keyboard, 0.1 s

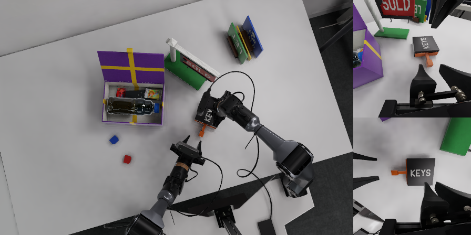R 147 1367 171, -9 99 8, 37 -4 93, 19. L 58 1402 50, 35 58 73, 90 2 -44, 42. Camera 1470, -1 99 10, 100 1 0

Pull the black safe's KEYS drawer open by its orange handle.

R> x1 L> d2 f3 x1
